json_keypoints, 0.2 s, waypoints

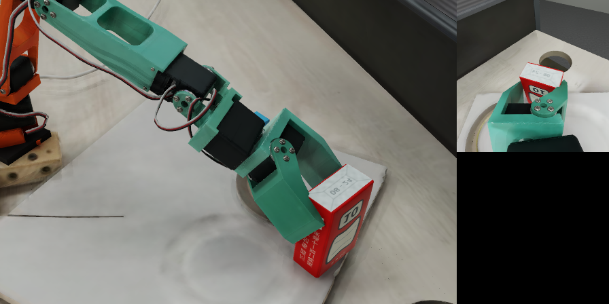R 289 53 60, 82 16 -55, 12 -99 -11, 51. Camera 395 -256 361, -42 65 -63, 84 54 1
{"arm": {"points": [191.0, 33.0, 125.7, 284.9, 87.5, 63.5, 293.6, 18.0, 55.8]}}

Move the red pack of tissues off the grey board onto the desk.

{"arm": {"points": [191.6, 31.6, 132.1, 287.6, 65.4, 66.9, 291.1, 37.1, 63.7]}}
